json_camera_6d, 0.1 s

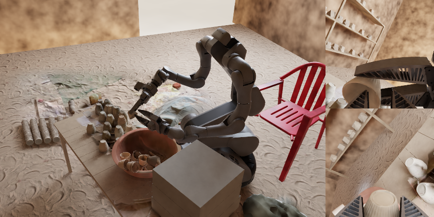R -203 29 1877, -58 75 -31, -14 28 95, 52. L -157 33 1871, -77 -40 50, 59 -75 31, 31. Camera 1310, 0 -83 -56
{"right": {"position": [-0.203, 0.029, 1.877], "rotation": [-0.802, -0.595, 0.053, -0.142, 0.277, 0.950], "gripper": 0.052}, "left": {"position": [-0.157, 0.033, 1.871], "rotation": [-0.252, -0.528, -0.811, 0.585, -0.751, 0.306], "gripper": 0.031}}

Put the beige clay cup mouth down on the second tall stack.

{"right": {"position": [-0.218, 0.016, 1.901], "rotation": [-0.771, -0.636, -0.040, -0.221, 0.208, 0.953], "gripper": 0.048}, "left": {"position": [-0.132, 0.049, 1.855], "rotation": [-0.255, -0.529, -0.809, 0.580, -0.754, 0.310], "gripper": 0.032}}
